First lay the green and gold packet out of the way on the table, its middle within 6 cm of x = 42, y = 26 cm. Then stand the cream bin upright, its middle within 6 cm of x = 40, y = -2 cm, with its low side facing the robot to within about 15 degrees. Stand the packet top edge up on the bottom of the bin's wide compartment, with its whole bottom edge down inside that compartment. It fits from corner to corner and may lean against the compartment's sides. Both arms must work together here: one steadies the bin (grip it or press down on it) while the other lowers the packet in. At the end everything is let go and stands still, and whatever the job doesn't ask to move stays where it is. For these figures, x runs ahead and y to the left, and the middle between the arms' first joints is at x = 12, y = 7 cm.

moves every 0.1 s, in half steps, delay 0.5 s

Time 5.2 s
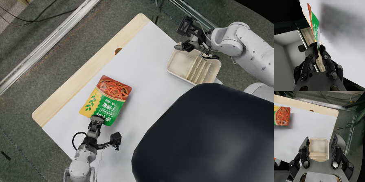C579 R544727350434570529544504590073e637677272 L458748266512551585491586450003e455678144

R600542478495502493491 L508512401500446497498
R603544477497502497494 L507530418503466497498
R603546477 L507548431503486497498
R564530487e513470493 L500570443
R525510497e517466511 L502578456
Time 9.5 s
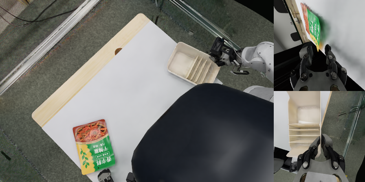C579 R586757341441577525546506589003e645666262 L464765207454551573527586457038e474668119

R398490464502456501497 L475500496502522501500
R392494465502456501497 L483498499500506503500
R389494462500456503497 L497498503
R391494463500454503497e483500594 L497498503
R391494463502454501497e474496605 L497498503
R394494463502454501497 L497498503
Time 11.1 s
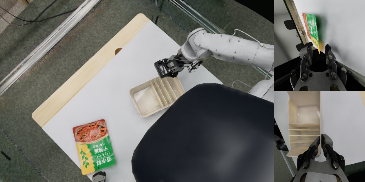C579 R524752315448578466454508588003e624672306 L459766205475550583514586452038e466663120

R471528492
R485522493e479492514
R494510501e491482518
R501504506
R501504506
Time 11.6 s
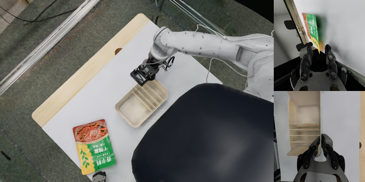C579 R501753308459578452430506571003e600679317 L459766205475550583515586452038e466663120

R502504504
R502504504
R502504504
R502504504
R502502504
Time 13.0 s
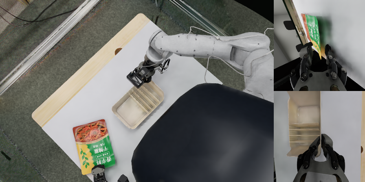C579 R498757306458577451429506570003e596679319 L456769214475551583515586451038e467668123

R502502504 L501504498498500499495
R502504504 L496456505494494495495
R502504504 L492410509492488488495
R502502504 L493386531488478477496
R502502504 L502392548481470469500
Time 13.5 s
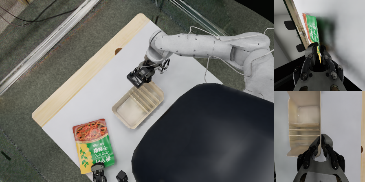C579 R498757306458577451429506570003e596679319 L455769216475550583514587452006e466668123

R502502504 L507390567482466465500
R502502504 L507390575482466465500
R502504504 L503386582484466466498
R502504504 L501384585484464466498
R502502504 L499384587484464466498
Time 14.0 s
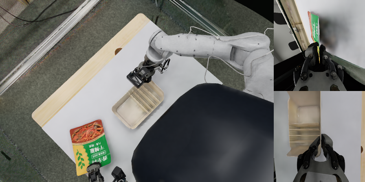C579 R498757306458577451429506570003e595679319 L453754219471562573532578446004e460659121

R502502504 L495382589485464467498e500632631
R503502503 L504390588487462469498e387506663
R503502503 L512398584484462469498
R503504503 L521408566472460467498e317306679
R502504501 L533404565465452464498e360302687
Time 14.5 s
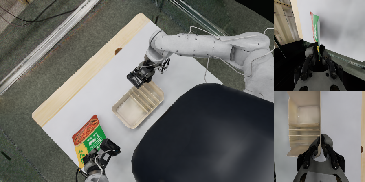C579 R498757307458577451429506570003e595679319 L455732233477587544573546449003e455663129

L551404567459444462498e400314692
L569404571457442461498e441340689
L583414572460444463498e477380669
L586432572470456471498e507434634
L576476559480470477498
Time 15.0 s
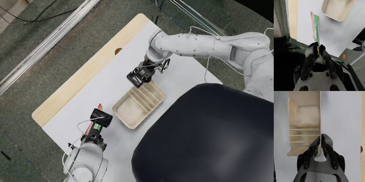C579 R498757307458577451429506570003e596679319 L462713249495595529592515465003e438665159

L568506550486478479498
L550540540493488487498
L534566535497496495498e518512538
L516548515e508496522
L502514501
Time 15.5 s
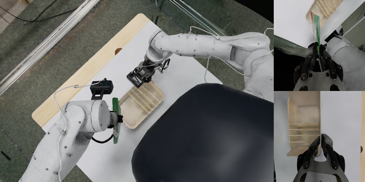C579 R498757307458577451429506570003e596679319 L482697264522598503597478506003e429642194

hold
hold
hold
hold
hold
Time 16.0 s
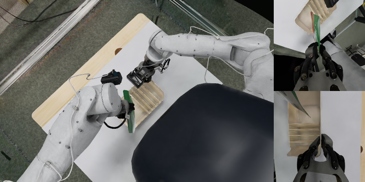C579 R498757307458577451429506570003e596679319 L491706272529596500595471514003e433645204

hold
L494506513
L488510524500500503498
L486516527e505478522
L488516524500498503498e505472522
L487524516
L495532506
L501538498
L503540497e503502505
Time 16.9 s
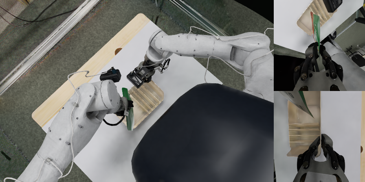C579 R498757307458577451429506570003e596679319 L490707275529596500595472514003e434644206

L495536496498500496498e500500500
L484532497499502494498
L478530498499500492498
L481530495500498490498
L487520497501498493498
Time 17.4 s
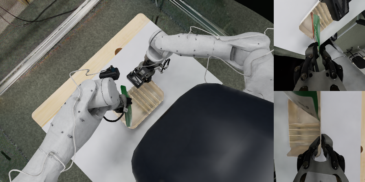C579 R498757307458577451429506570003e596679319 L489714278527596501595473515003e435643208

L491516495499498494498
L494514498499500494498
L491516498499500494498
L491514498
L494516498499498494498e498496499
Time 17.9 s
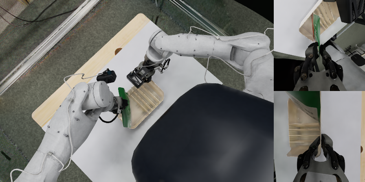C579 R498757307458577451429506570003e596679319 L485721277533594501593467514003e434645206

L494516498e498496499
L488514498
L493508499
L498506499
L500504497
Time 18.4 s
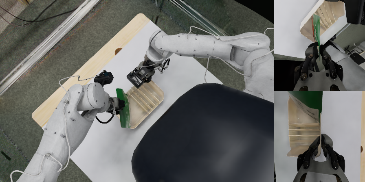C579 R498757307458577451429506570003e596679319 L484724277537593502592463515003e434647204

hold
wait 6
L500500500500500500540
L500500500500500500540
L500500500500500500538
L500500500500500500519
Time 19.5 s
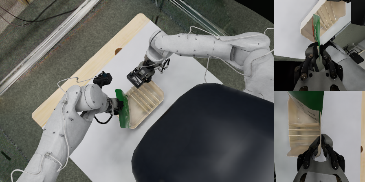C579 R498757307458577451429506570003e596679319 L483726277538592502591462515003e434647204

L500500500500500500507
hold
hold
hold
hold
R502502501500502500531 L490476500500500500505
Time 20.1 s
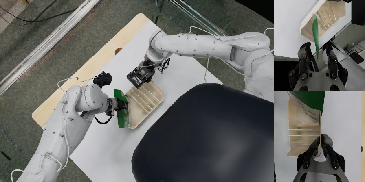C579 R498757307458577451429506570003e596679319 L483726277538592502591462515049e434647204

R502502501500502500531 L480454499500500500505
R505472504498500499524 L471440497503500500505
R507440508499500502507e516454528 L468444489
R514426524e526438534 L460450470
R528430535 L453456457
R539436547 L449458449
R546438555 L449458449
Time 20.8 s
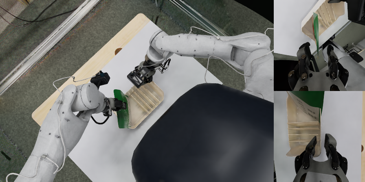C579 R499757307459578452430507571029e597678319 L480721276538592501591462515054e432644202

R525460536 L470472471e491470467
R503482513 L489488494e498480493
R494492495
R494492495
R494494495
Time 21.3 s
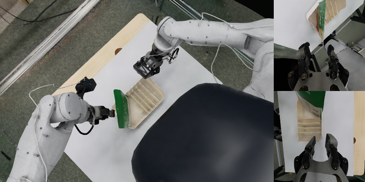C579 R507742315459577452429507571033e603667324 L469710266539592501591462515055e428638191

R495494496
R497496497
R497496497
hold
hold
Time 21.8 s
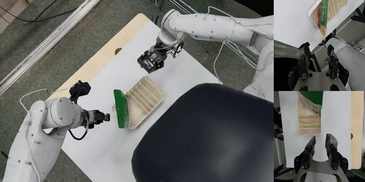C579 R509739318458577452430506571033e606663325 L467708264539592502591462515055e427635187

hold
hold
hold
hold
hold
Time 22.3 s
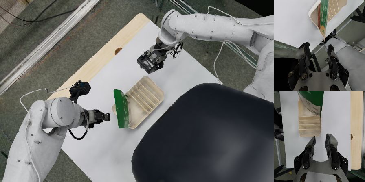C579 R509738318458577452430506571033e606663325 L467708264538592502591462515055e427634187

hold
hold
hold
hold
hold
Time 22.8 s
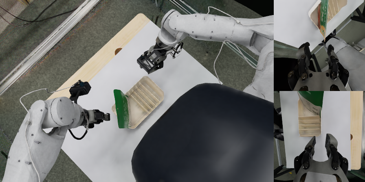C579 R509738318458577452430506571033e606663325 L467708264538592502591462515055e427634187

hold
hold
hold
hold
hold
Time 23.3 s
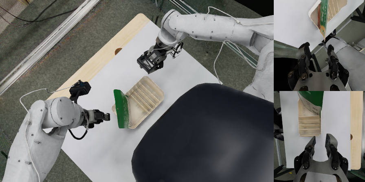C579 R509738318458577452430506571033e606663325 L467708264538592502591462515055e427634187

done
